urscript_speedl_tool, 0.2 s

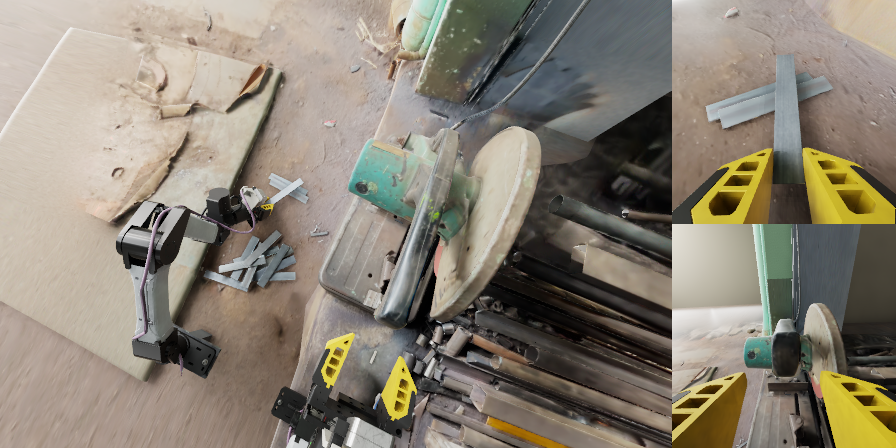R 46 384 -71, 42 -3 91, 91 1 -42, 62. L -236 951 308, 70 51 49, 59 -4 -81, 24. Camera 981, 0 97 24, 100 0 0

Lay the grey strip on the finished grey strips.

speedl(in_tool([0.000, 0.000, 0.000, 0.00, 0.00, 0.00]), a=5) # right
rq_move(87) # right
speedl(in_tool([0.003, 0.005, 0.000, -0.01, 0.02, 0.00]), a=5) # left
rq_move(207) # left
